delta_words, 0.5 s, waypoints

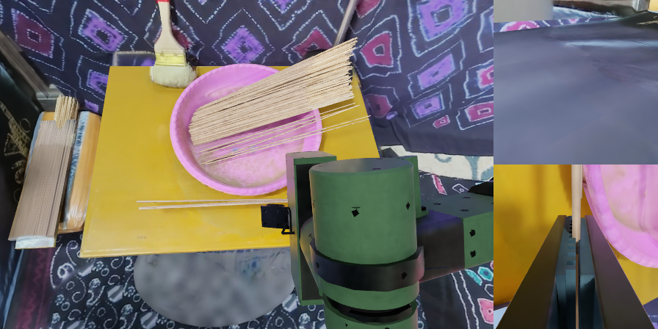R 80 442 141, 2 86 51, -7 -51 86, 2. L -488 183 164, -7 62 78, 5 78 -62, 86. Camera 782, 2 91 41, 100 -2 0

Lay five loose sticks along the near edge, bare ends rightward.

R left 3 down 21 near 1 cw 1 close 2 L right 0
